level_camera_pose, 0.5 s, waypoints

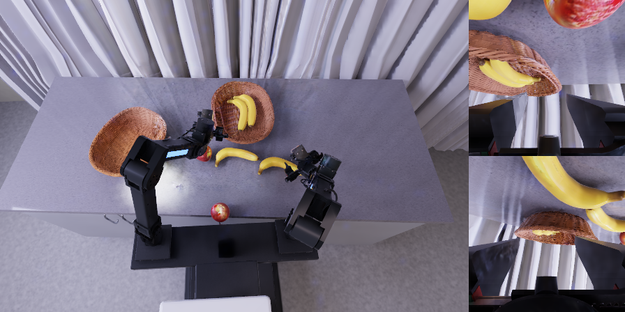R 214 928 478, -37 55 75, -84 14 -52, 67. L -119 926 632, 13 61 78, -99 1 16, 52. Camera 1052, -2 88 47, 100 2 0
R554732370463555575416514448067 L470732408513561578401501516052

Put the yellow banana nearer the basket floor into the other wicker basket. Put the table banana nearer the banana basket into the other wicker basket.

R556748372437560549433490426066 L497748429515582555404500527052
